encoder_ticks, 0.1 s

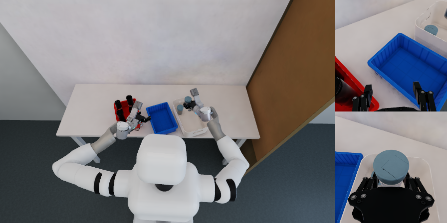R joints 43 33 -41 -84 50 44 -6, 636 -127 168, 74 36 -56, 45 -90 2, 45. L joints -34 61 48 -121 -80 32 31, 494 161 203, 76 -32 -57, -39 -92 -1, 67. Camera -167 -27 1236, 56 3 -83, 5 -100 0
2541,2420,1576,1096,2620,2549,1984,45,1660,2745,2593,675,1135,2411,2400,67

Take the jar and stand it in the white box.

2523,2360,1586,1188,2606,2498,1924,32,1704,2695,2588,647,1104,2360,2593,68
